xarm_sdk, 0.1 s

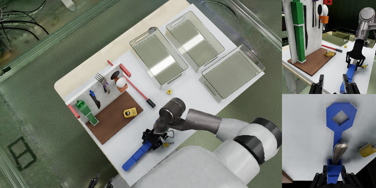R 205 -84 23, -6 50 -87, -100 -8 2, 30. L 206 133 132, 51 -86 -8, -85 -51 13, 42. Camera 109 34 1206, 23 -20 -95, -64 -77 0
right.set_servo_cartesian([205.4, -84.2, 22.9, 178.9, 29.9, -85.7])
right.set_gripper_position(361)
left.set_servo_cartesian([205.9, 132.7, 131.6, 121.3, -81.3, -0.5])
left.set_gripper_position(514)

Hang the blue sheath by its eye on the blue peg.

right.set_servo_cartesian([210.9, -83.0, 55.5, 183.1, 28.8, -82.7])
right.set_gripper_position(0)
left.set_servo_cartesian([206.1, 132.7, 131.8, 121.0, -81.3, -0.2])
left.set_gripper_position(528)
